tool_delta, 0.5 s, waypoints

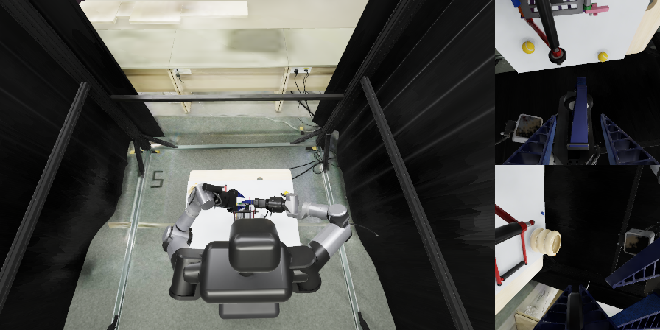R -18 1155 286, -95 31 6, -32 -94 -13, 10. L -16 1119 279, 63 78 9, 0 -11 99, 50. Camera 1440, 1 91 42, 100 -1 0

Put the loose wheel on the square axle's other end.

R499508504463487500490 L509502483503480504501
